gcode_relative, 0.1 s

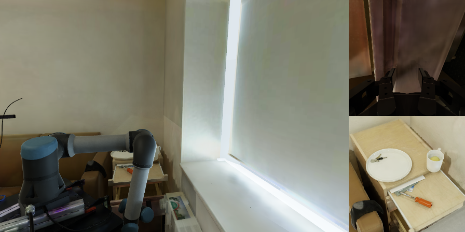R 509 45 -260, 34 84 -42, -15 -39 -91, 39. Camera -208 -836 540, 79 60 -13, 60 -80 2

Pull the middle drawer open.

G91 G1 X-1.7 Y-2.1 Z2.9 A-0.1 B0.1 C0.2 S38.4
